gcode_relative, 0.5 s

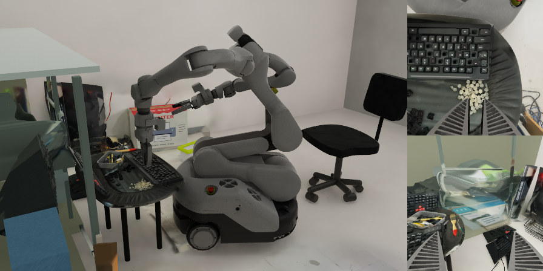R 336 -263 213, 93 0 -36, 1 -100 2, 119. L 442 272 117, 0 0 -100, -50 87 0, 21. Base. Camera 249 1891 837, -4 -94 -34, -100 4 0

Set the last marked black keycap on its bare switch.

M2
